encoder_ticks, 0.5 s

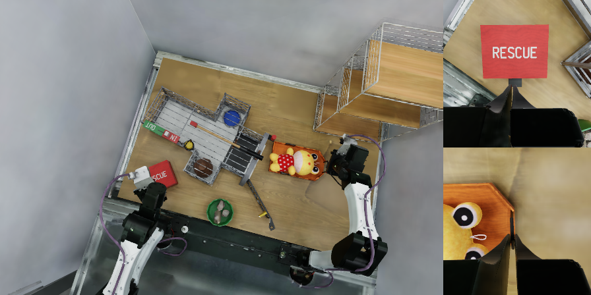R joints -4 104 75 -33 -2 -4, 406 -329 64, 45 1 -89, 1 -100 -1, 5. L joints -8 34 46 -68 -28 -35, 142 348 155, 54 40 -74, 59 -81 0, 0. Camera 172 93 1117, 19 4 -98, 23 -97 0
2007,3236,2897,1671,2020,1999,5,1954,2439,2571,1271,1730,1648,0

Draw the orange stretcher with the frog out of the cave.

1990,3296,2976,1673,2000,1960,0,1954,2439,2571,1271,1730,1648,0
